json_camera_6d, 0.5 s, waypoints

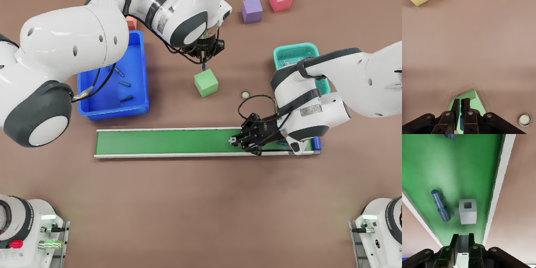R 112 21 1037, -69 25 68, 0 93 -36, 15. L 9 -244 1068, 2 29 96, 100 -3 -1, 8. Camera 1038, -2 -34 -94
{"right": {"position": [0.112, 0.021, 1.037], "rotation": [0.722, 0.250, 0.645, -0.005, 0.934, -0.357], "gripper": 0.015}, "left": {"position": [0.009, -0.244, 1.068], "rotation": [-0.031, -0.957, 0.288, 0.999, -0.034, -0.006], "gripper": 0.008}}

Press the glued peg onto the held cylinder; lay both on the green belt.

{"right": {"position": [0.106, 0.015, 1.039], "rotation": [0.720, 0.227, 0.656, 0.014, 0.940, -0.341], "gripper": 0.031}, "left": {"position": [0.009, -0.244, 1.068], "rotation": [-0.031, -0.957, 0.289, 0.999, -0.034, -0.006], "gripper": 0.000}}
